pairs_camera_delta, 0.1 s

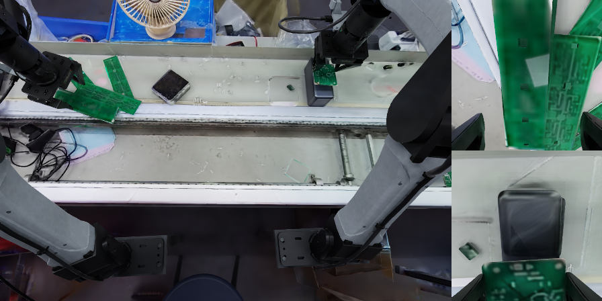R 259 -217 585, -3 21 98, 100 3 3, 57. L -381 -141 566, -1 23 97, 30 -93 22, 68. Camera 682, 3 -31 -95

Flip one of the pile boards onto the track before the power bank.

R: position x=+4 y=+3 z=+11 rotation rx=+0.1 ry=+0.1 rz=+0.0 grip=-4 | L: position x=+2 y=+9 z=+21 rotation rx=-0.1 ry=+0.4 rz=+1.0 grip=-1
